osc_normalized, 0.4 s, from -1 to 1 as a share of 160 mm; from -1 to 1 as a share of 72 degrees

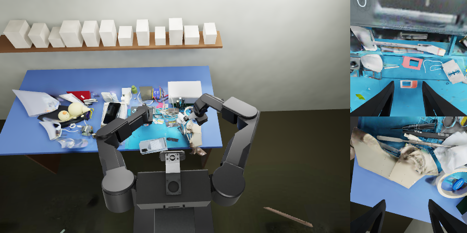R 489 -179 110, 0 0 -100, 92 39 0, 61. L 532 161 15, 0 0 -100, 4 -100 0, 41. Camera -186 13 1287, 52 -3 -85, -5 -100 1

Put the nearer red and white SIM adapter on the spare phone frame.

[0.000, 0.000, 0.000, 0.000, 0.000, 0.000, -0.22, 0.001, -0.003, 0.000, 0.000, 0.000, 0.000, 0.20]
